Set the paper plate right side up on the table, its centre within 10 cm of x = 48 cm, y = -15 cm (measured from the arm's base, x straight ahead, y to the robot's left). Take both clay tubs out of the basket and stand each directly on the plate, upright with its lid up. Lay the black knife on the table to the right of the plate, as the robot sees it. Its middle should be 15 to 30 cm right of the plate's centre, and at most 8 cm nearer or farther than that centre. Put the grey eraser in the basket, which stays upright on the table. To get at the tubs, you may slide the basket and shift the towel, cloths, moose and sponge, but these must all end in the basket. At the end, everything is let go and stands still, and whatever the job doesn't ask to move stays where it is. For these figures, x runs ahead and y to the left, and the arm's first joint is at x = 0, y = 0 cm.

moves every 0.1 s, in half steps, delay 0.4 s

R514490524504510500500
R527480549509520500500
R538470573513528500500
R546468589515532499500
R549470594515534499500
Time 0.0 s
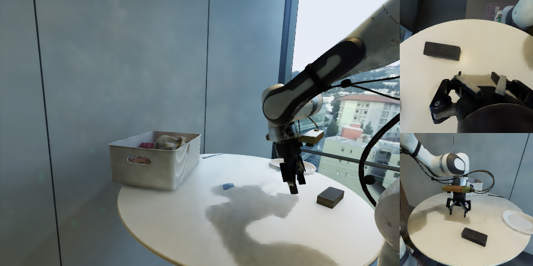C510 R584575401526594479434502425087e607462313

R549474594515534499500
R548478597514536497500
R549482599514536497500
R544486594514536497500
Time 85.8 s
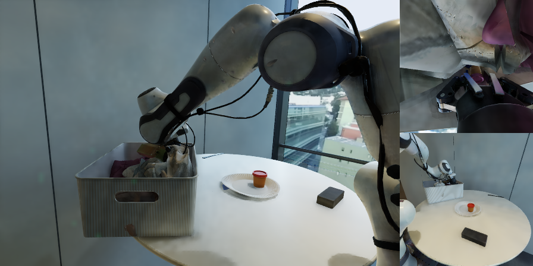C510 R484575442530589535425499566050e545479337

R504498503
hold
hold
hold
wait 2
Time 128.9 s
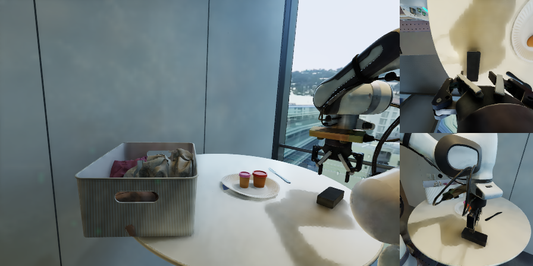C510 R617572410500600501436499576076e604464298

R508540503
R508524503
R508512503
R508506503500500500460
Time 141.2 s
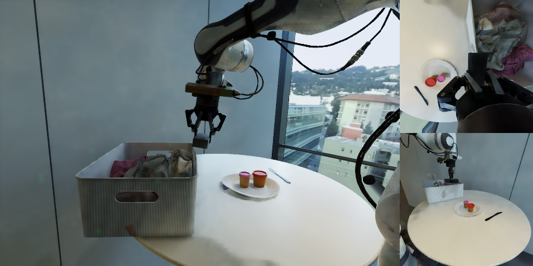C510 R501537417489599499402490515046e588461328

R414510529504494500490
R401510531504492500490
R423512529504496498490
R421514530504494496490
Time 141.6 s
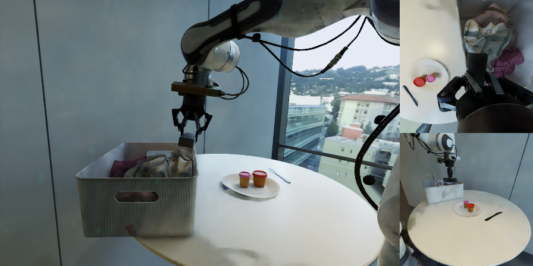C510 R489537417488599498401488510046e583462334

R418514532504494496490
R408510530504492496490
R427512527504494496490
R425514528504494496490
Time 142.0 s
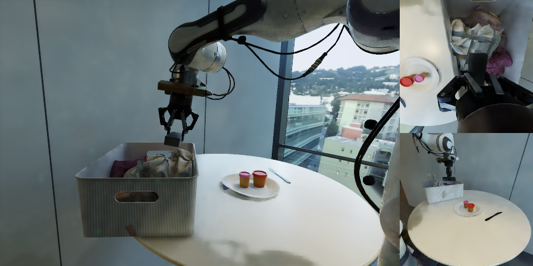C510 R477537418485599498401485506046e577465340

R418516529504494496490
R408516530506492495490
R427516527506494495490
R428538526504496496490
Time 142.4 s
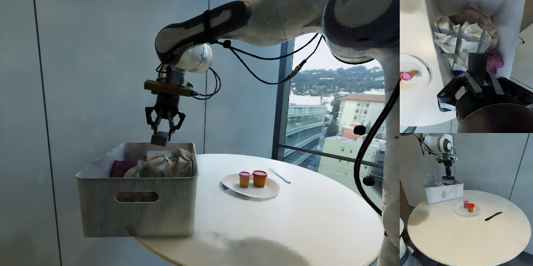C510 R465537418484599497401484500046e570468346

R431556527504498496490
R428568526504498496490
R441576525506498495490
R453576523507500496490
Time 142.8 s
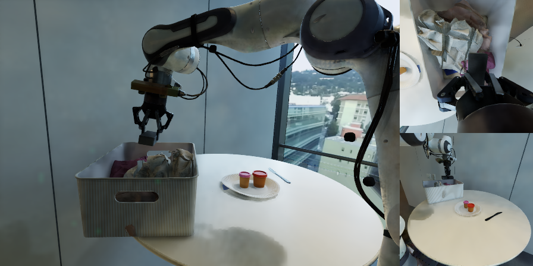C510 R455537419484599497401484495046e563473352

R467570523507502496490
R476558523508504498490
R480548523508504498490
R484538521508504498490
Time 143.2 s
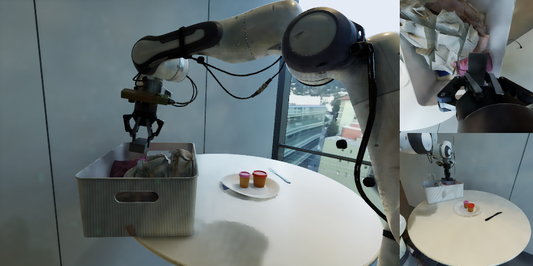C510 R447547419485599495401485493046e557478356

R487536520508502498490
R489536519510502497490
R491536518510502497490
R491538518510502497490
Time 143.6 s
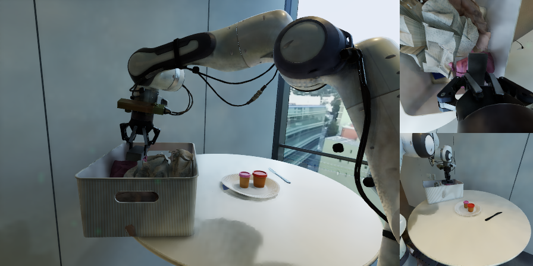C510 R445552420485599494401485493046e556480358

R493540517510502497490
R495536516510504497490
R496532515508504498522
R498526514508502498522
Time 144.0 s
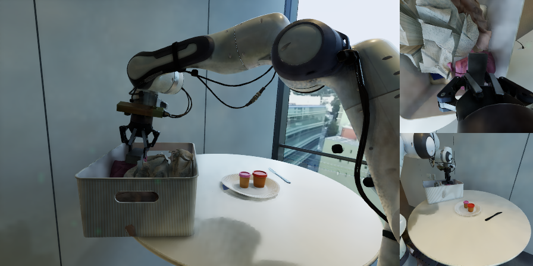C510 R444554420485599494401485493046e555481358

R498524514510502497522
R498522514510502497515
R498522514510502497505
R499520512508502498500
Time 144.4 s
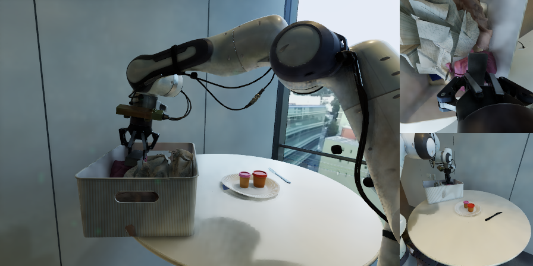C510 R444556420485599495401485494057e554482358

R499516507
R501508506
R502502504
hold
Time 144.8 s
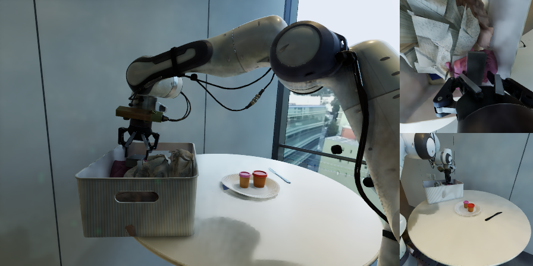C510 R444557422486599497401486493068e554482358

hold
hold
hold
hold
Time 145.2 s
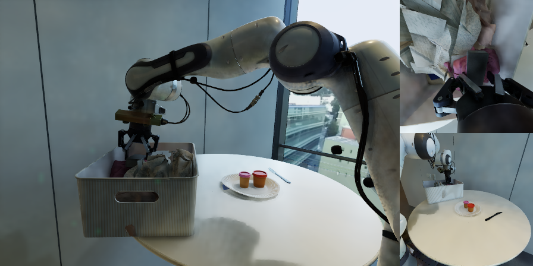C510 R444559422486599499401486494068e554482358

hold
hold
hold
hold
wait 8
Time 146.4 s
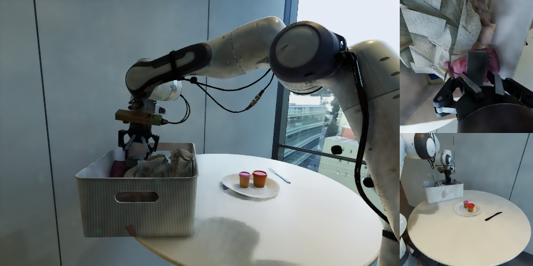C510 R444559422486599499401486494068e554482358

hold
hold
R508456498
R514410497
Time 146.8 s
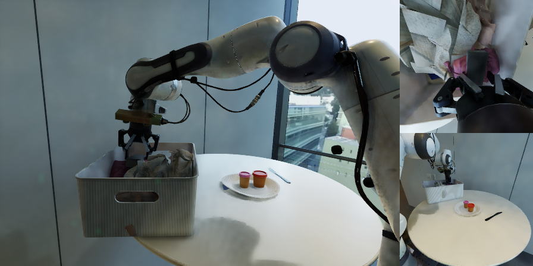C510 R444558422486599499401486494068e554481358

R534376483497500499520
R549362469497500499520
R565368450496500500517
R575382436496500500507
R558426445494500501500
R540468460492500502500
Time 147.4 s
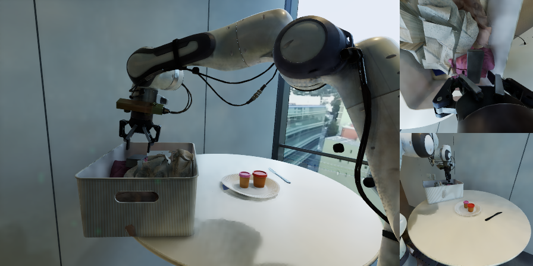C510 R447544422486599501401486494080e557478355

R521500474491500500500
R510516484491500500500
R505518488491498500500
R502512490492498502500
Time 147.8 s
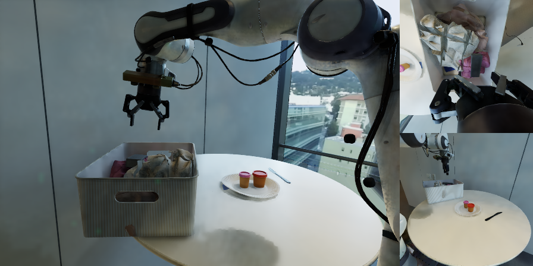C510 R455527416486599503401487494087e563472349

R500506491493498504500
R499500494
R498498496
R498496496
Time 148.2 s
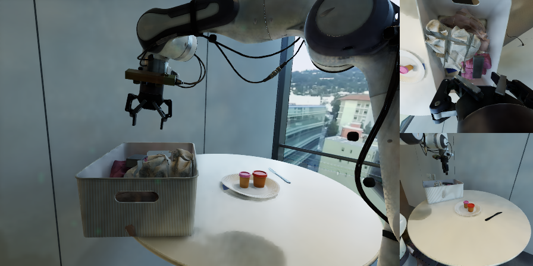C510 R456529414487599500401487495087e565471348

R498498496
hold
hold
hold
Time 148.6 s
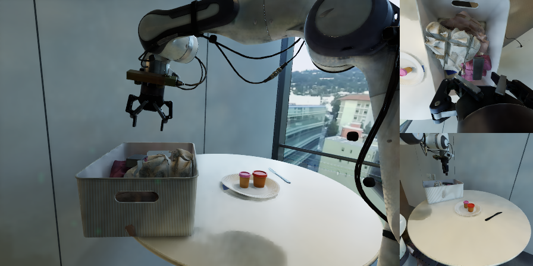C510 R456530414486599498401486495087e565471348

hold
hold
hold
hold
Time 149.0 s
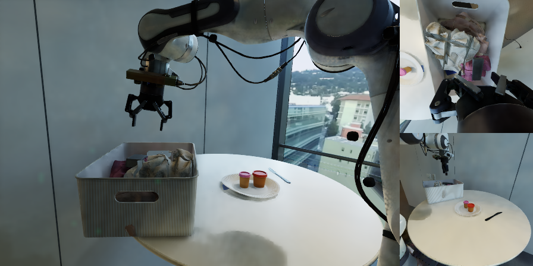C510 R456529414486599498401486494087e565471348

hold
hold
hold
hold
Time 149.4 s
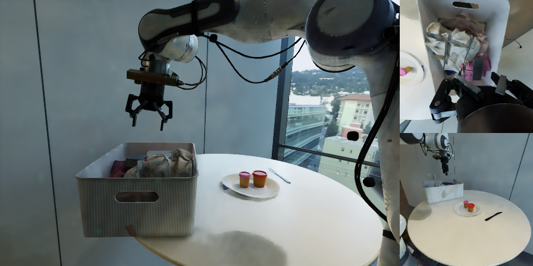C510 R456529414486599498401486494087e565471348

hold
hold
hold
hold
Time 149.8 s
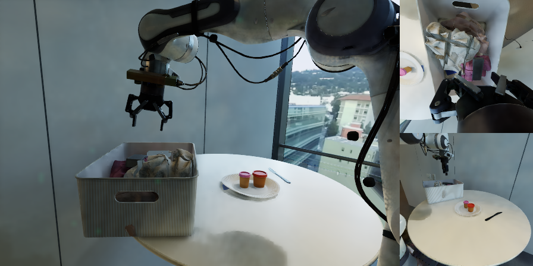C510 R456529414486599498401486494087e565471348

hold
hold
hold
hold
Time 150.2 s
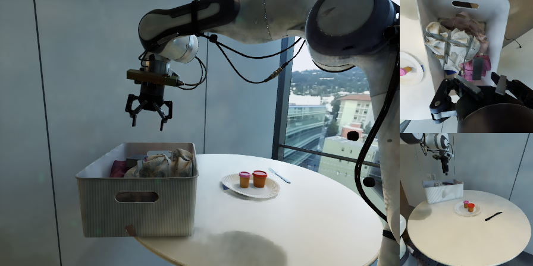C510 R456529414486599498401486494087e565471348

done
